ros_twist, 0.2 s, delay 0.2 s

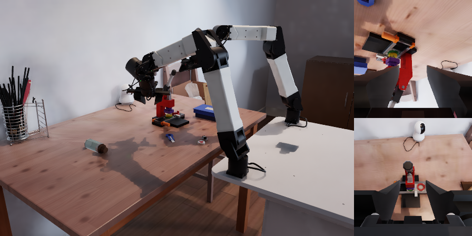R 411 1 261, 78 -9 -62, -11 -99 0, 45. L 455 188 145, 39 -54 -74, 84 53 5, 38. Camera -343 1109 502, 55 -77 -33, -81 -58 1

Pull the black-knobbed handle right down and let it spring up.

right_twist: {linear: {x: 0.049, y: 0.003, z: -0.046}, angular: {x: -0.03, y: 0.01, z: 0.01}}
right_gripper: {position: 0.046}
left_twist: {linear: {x: 0.000, y: 0.000, z: 0.000}, angular: {x: 0.00, y: 0.00, z: 0.00}}
left_gripper: {position: 0.039}
